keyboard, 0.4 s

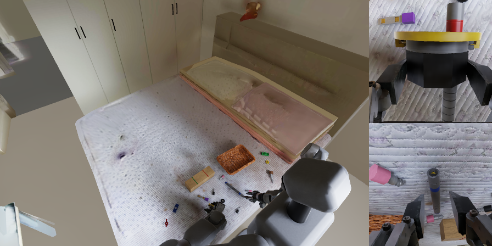R 465 1442 612, -45 78 44, -70 0 -72, 33. L 194 1381 473, 6 88 47, 88 17 -44, 64. Camera 1495, 0 73 69, 100 0 0

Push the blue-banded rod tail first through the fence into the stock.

R> a8 f16 w9 L> x20
